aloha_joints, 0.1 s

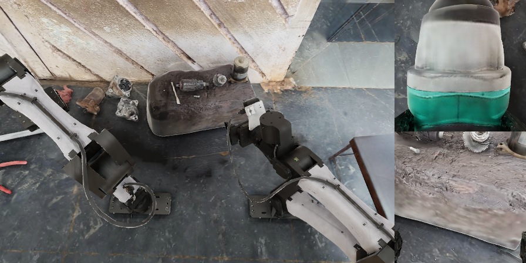R joints 35 36 25 -17 6 3, 235 -87 181, 78 42 -46, 47 -88 0, 93. L joints 54 81 93 -84 5 12, 177 448 266, 25 19 -95, 64 -77 1, 58. Camera -164 30 842, 47 2 -88, 3 -100 -1
[0.938, 1.415, 1.632, -1.469, 0.094, 0.216, 0.62, 0.619, 0.632, 0.443, -0.289, 0.109, 0.057, 0.99]

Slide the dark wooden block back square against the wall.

[0.950, 1.363, 1.660, -1.407, 0.112, 0.229, 0.19, 0.619, 0.632, 0.443, -0.290, 0.109, 0.057, 1.00]
